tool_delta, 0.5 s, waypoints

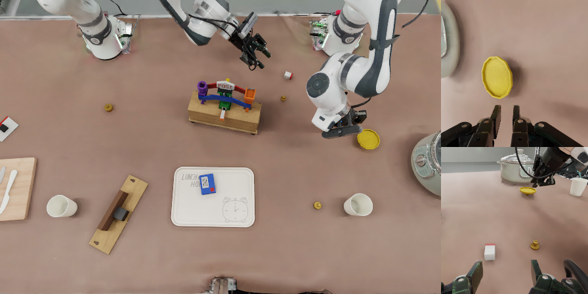R 165 957 708, 76 45 -48, -49 -10 -87, 60. L 476 961 422, 62 79 -2, -78 62 4, 16. Camera 1050, -2 94 33, 100 2 0

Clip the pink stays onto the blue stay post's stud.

R484458536510509509501 L510500499503500499500
